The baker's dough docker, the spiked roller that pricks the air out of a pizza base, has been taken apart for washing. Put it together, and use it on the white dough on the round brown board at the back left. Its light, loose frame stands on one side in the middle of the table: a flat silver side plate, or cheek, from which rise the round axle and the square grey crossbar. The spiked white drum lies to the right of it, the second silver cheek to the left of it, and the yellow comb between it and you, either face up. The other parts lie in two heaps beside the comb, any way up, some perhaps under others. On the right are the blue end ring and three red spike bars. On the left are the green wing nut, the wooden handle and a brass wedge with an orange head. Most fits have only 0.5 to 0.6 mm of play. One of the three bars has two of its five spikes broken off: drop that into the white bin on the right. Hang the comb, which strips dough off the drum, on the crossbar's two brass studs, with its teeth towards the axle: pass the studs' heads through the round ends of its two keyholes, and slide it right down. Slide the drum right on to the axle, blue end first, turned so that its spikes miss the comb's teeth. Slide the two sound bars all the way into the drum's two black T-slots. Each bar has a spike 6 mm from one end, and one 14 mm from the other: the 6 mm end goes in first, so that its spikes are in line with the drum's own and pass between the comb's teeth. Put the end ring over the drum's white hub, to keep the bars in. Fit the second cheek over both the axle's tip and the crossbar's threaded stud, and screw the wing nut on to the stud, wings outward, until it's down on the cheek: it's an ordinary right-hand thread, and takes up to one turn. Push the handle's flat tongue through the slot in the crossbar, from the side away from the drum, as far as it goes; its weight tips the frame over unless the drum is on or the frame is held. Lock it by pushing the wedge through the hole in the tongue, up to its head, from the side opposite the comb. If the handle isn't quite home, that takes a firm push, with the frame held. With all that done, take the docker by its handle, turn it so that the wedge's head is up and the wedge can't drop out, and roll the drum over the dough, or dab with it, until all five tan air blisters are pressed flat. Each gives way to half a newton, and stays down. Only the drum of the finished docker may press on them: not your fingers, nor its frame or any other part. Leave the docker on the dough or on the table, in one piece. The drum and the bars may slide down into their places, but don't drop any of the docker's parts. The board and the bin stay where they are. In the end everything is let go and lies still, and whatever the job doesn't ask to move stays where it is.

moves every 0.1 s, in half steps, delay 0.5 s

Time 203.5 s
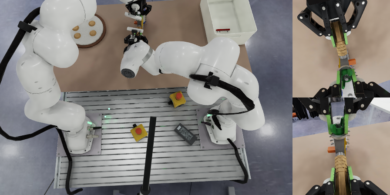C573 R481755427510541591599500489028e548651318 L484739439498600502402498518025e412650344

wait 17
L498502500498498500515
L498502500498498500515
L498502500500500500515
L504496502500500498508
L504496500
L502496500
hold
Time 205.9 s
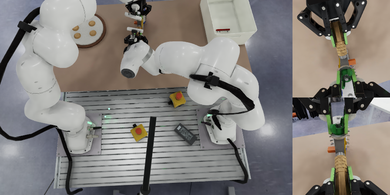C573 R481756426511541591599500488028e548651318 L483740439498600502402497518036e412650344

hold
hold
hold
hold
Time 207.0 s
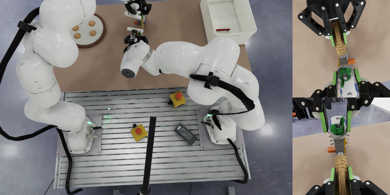C573 R481756426511541591599500489028e548651318 L483734439499600501401499516040e411649343

L455488483495474490500
L451488489497480492500
R502470498498502502490 L451486489497482492500
R504442494496502504490 L461494483495476492500
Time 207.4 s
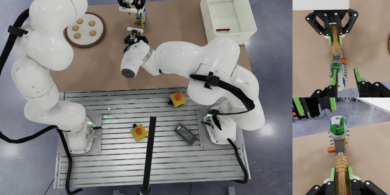C573 R481756426510541591599500489028e548651318 L473727438505600498400505502040e408645338

R506432494496502502490 L451492489495478492500
R521444481488506507490 L445488486495476490500
R528462468477512515490 L447490483493470488500
R526458464469506518490 L427492483493466488500
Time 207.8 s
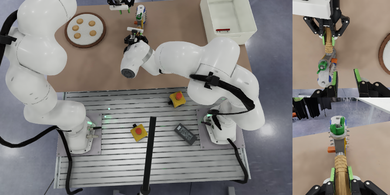C573 R481755426511542590599500488028e550649318 L466724435511599495401510486040e404642331

R522456471469502518490 L427490483493466488500
R513478485481500513490 L463496486495478492500
R505482484483498511490 L459498487497480492500
R497478478479496517490 L449496487495476492500
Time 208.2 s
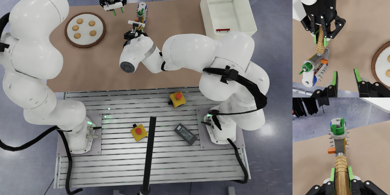C573 R483745423511552585598506483028e560643320 L455722433520598493407517466040e402639325

R501476484481496515490 L449496487497480492500
R505474490483494513490 L451496485495482492500
R489482481481494515490 L451496485493474490500
R485480481483494513490 L447496489497480492500
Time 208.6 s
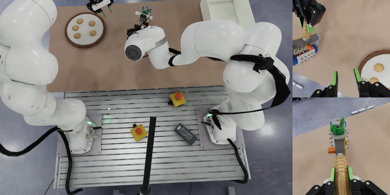C573 R486739418505566575597513481028e575636324 L444721431528596493417521448040e399637319

R493476491483492513490 L449496485497480492500
R483484487479490519490 L453498485493472491500
R485484487483490517490 L453500489495478492500
R488484493483492515490 L451496487495478492500
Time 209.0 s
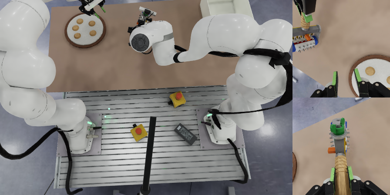C573 R484735414493577564596523482028e583635326 L432720429536593495429524434040e398636314

R477486488479490519490 L451496485493472490500
R479486491483490515490 L453500489497480492500
R480488493485490515490 L455500485497480492500
R473488490481488521490 L455498487493472491500
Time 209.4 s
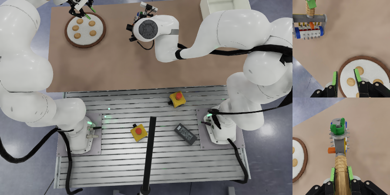C573 R481731413481583552594532484028e588634327 L421718427543590498444525421040e396635310

R478488495485490517490 L455500487494480494500
R480492497485492517490 L455498485495482492500
R466490492478490525490 L454498491493472490500
R472490496485490519490 L452500491497478492500
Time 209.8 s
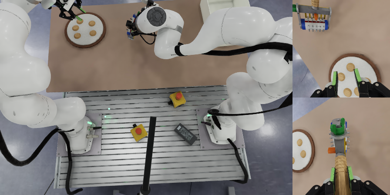C573 R478729411470586542591539485028e590634328 L413718425548588501457525413040e395635307

R472494500487490517490 L455500485497480492500
R470494498485492519490 L455498487493474491500
R472492498487492519490 L455502487496480494500
R482492501493496510490 L483500491498494498500
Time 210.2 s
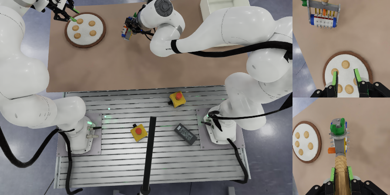C573 R473727410455585528585550485028e590634328 L402717424554584507476523406040e395635305

R478496499491496513490 L480500495496486496500
R480496501491496513490 L470502496496486496500
R466492504487494521490 L451500487497482492500
R472492500489496515490 L476500492494486494500
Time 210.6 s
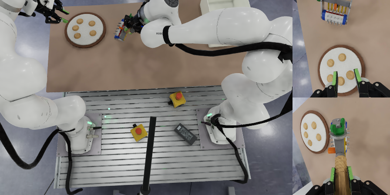C573 R468726411444581517580558485028e586634328 L391717421557581513492521403040e394635303

R464494506486494523490 L453500489495478492500
R455494511484498529490 L441500484493472490500
R462496506486496523490 L453500489497480492500
R455500515491502519490 L459500487495480492500
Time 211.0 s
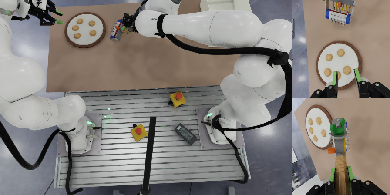C573 R464726411437577511575564482028e579635325 L386716420559580516501519402040e393635302

R437496514488508525490 L454498491493472490500
R447498515493504522490 L457500489494480494500
R456508523499508514490 L467500488496484494500
R455498521501514514490 L472500496494480494500
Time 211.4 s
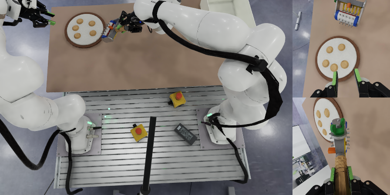C573 R457726412425566502563574477028e568639323 L375716418561576523520514403040e392635301

R448500525503516514490 L460500491495478492500
R461510517501510508490 L473502488496486494500
R475502508500506506490 L478498495496490496500
R487500509502504504490 L476500494496488496500
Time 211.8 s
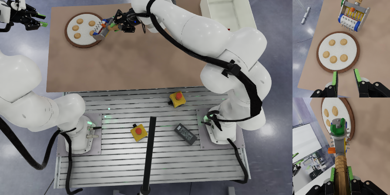C573 R448727415418557503554579471028e559644323 L368715417561574528533509406040e391635300

R492506505 L476500494496490496500
R488506503 L484500495498492496500
R492502505500502504490 L486500497498494498500
R494500504 L484500497498494498500
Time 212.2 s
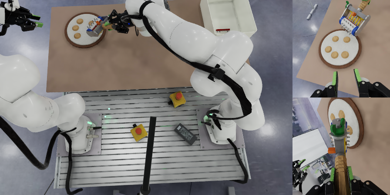C573 R440729419415552510546583468028e552648323 L361715415561572534544505411040e391635300

R492500501 L484502497496492498500
R492502501500502502490 L484502497496492498500
R492498501 L490500497
R496496500 L496500498
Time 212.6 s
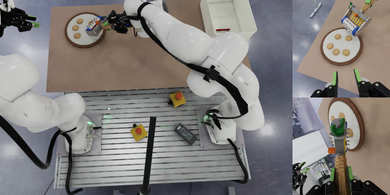C573 R439732420415552512546583468028e550650323 L357714415560571537550502413040e390635300

R496492500
R498492500
R496492500
R496494500
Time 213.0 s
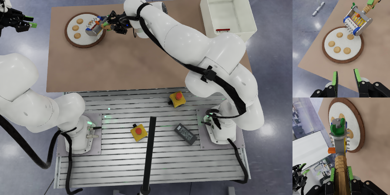C573 R438733421415551513545583468028e549650323 L354714414560571538554500416040e390635300

R498494500
hold
hold
hold
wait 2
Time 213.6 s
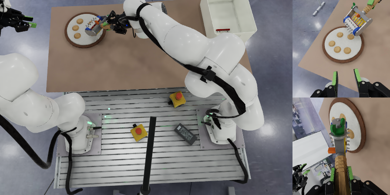C573 R438732421415550513544584468028e548651323 L354714414560571538554500416040e390635300

hold
R498524502504506498490
R496548504506510496490
R496558504504510496490
R494544502
R483512517
R472508526
R458506531
R456506531
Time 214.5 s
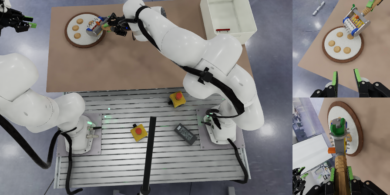C573 R438741421416551519544584467028e545654323 L354715414560571538554500416040e390635300

R460504531
R462506534
R460506531
R460508531
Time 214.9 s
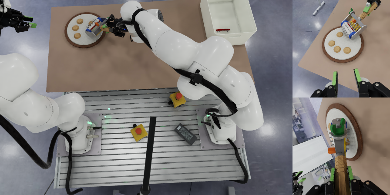C573 R433742425416550519543584467028e541658324 L354715414560571538554500416040e390635300

R458504531
R460508531
R460508531
R460506531
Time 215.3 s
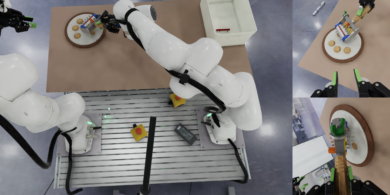C573 R425742431416551519543584467028e536666327 L354715414560571538554500416040e390635300

R460506531
R460508531
R462504530
R464498526
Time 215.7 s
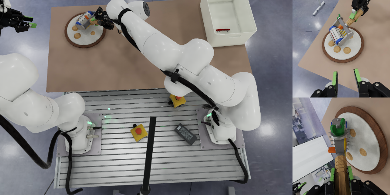C573 R417742437416551519543584467028e531674332 L354714414560571538554500416040e390635300

R474490502
R479484481
R475486452
R472498440
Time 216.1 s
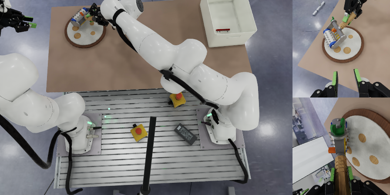C573 R409741443416551519543584468028e529682337 L354714414560571538554500416040e390635300

R468510436
R470508440
R482512463
R493520482
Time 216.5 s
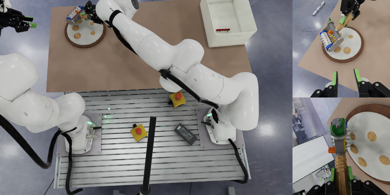C573 R403738438416550518543584468028e528685337 L354715414560571538554500416040e390635300

R510524493
R517518489
R530510476
R540508469
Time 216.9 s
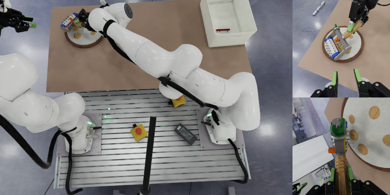C573 R398739427416551518544584467028e526684331 L354715414560571538554500416040e390635300

R544506467
R544506469
R542508469
R542506469
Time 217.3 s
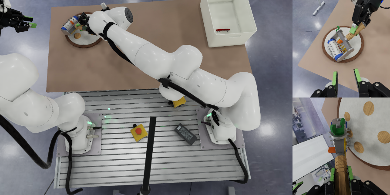C573 R400742425416551519543584467028e527681329 L354715414560571538554500416040e390635300

R532492476
R521472485
R529460488
R545462483
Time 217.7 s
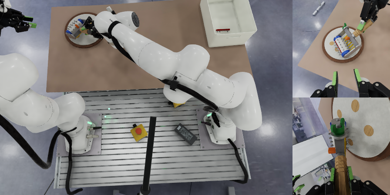C573 R409742418416551519543584467028e532670324 L354715414560571538554500416040e390635300

R562476476
R568484474
R570494474
R568490476
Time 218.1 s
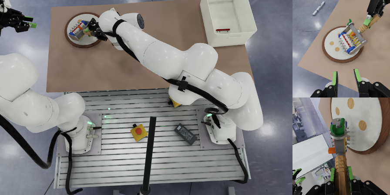C573 R414736415416550519543584467028e537663321 L354715414560571538554500416040e390635300

R566488476
R562488476
R541494485
R531494488
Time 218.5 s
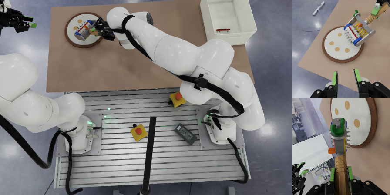C573 R427732411416551519544584467028e546652319 L354715414560571538554500416040e390635300

R527496490
R531494486
R527492490
R520496495
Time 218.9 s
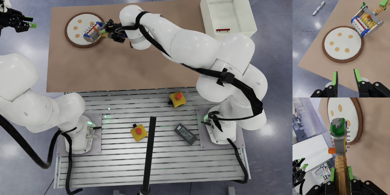C573 R439730407416551519543584467028e557644319 L354715414560571538554500416040e390635300

R514498493
R512496495
R512494495
R514498495
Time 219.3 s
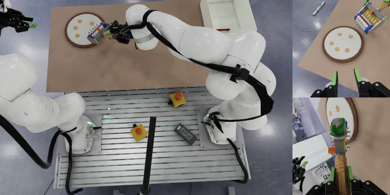C573 R444729405416551519543584467028e563641319 L354715414560571538554500416040e390635300

R514498495
R506498496
hold
hold
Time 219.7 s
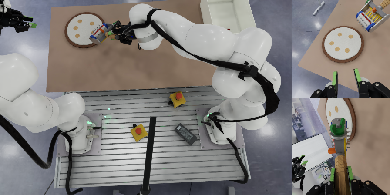C573 R447728404416551519543584467028e566639320 L354715414560571538554500416040e390635300

hold
hold
hold
R510470493503488490490
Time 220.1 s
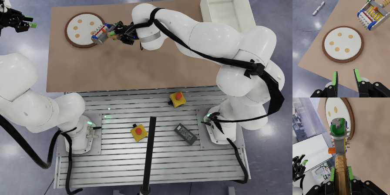C573 R449728403416551519543584467028e569638321 L354715414560571538554500416040e390635300

R521448487503480482490
R521446487499484486490
R525458486499484486490
R517484487501488486490
R517458483499486484490
R515462489501488488490
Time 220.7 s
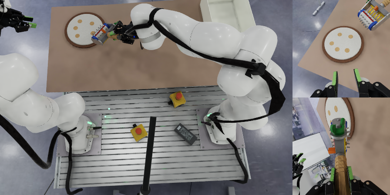C573 R451721402418556513552581473028e574637322 L354715414560571538554500416040e390635300

R523458485499486482490
R519470489501492486490
R525450484503488480490
R529438480506486472490
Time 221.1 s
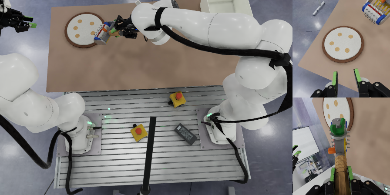C573 R453716400422562507560577478028e583635325 L354715414560571538554500416040e390635300

R538426476504486464490
R537426480510490465490
R534438476512492465490
R534440474516496467490
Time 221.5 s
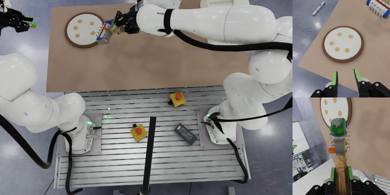C573 R457708398429571501570570485028e592634328 L354715414560571538554500416040e390635300

R538440474516496467490
R538470476520498469490
R532500474522500471490
R513544485526500474490
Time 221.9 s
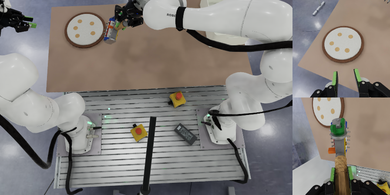C573 R464694393449586501586551496028e598633328 L354715414560571538554500416040e390635300

R502562496528500476490
R491572509529500480490
R487570509531500482490
R487566509535498486490
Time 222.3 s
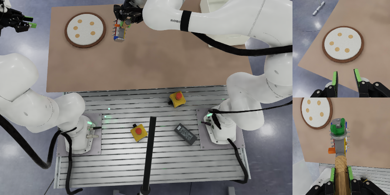C573 R471687388469594511595531504028e598633326 L354715414560571538554500416040e390635300

R487564513539496486490
R485562513539494492490
R487560513538494494490
R485556513536490498490
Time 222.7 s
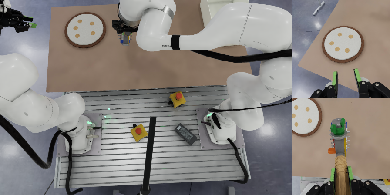C573 R471701387484594530599514509028e593633324 L354715414560571538554500416040e390635300

R487558513536490500490
R483556513536486502490
R483556513536484504490
R483554511532482508490
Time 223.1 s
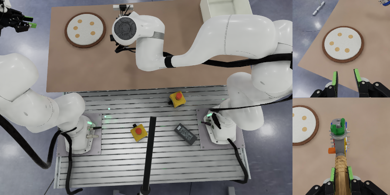C573 R468715389489584553599503515028e587633322 L354715414560571538554500416040e390635300

R485554513529480510490
R483552513527476512490
R483552511525474512490
R481550511523472514490
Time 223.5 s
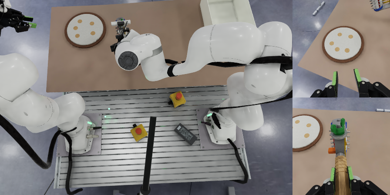C573 R464727391483569570597499525028e581634321 L354715414560571538554500416040e390635300

R483548511523472514490e451516481
R490528507515482509490e465512482
R490524501514486507490
R490524501512486507490
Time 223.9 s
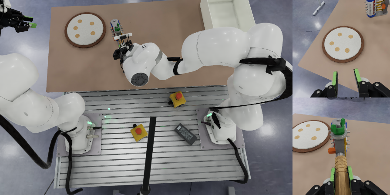C573 R461738393467553578592499540028e574636320 L354715414560571538554500416040e390635300

R495530508510488507490
R496526504506494504490
R494516500
R498516500
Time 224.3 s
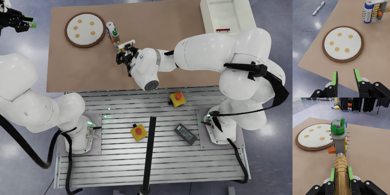C573 R458746394451541577585500553028e566639318 L354715414560571538554500416040e390635300

R498514502
R498512502
R498508502
R500506500
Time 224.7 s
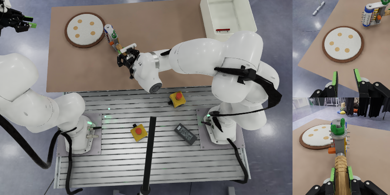C573 R458751395448538577583500556028e562641317 L354715414560571538554500416040e390635300

R500502500
R500504500
R500508502
R500506502
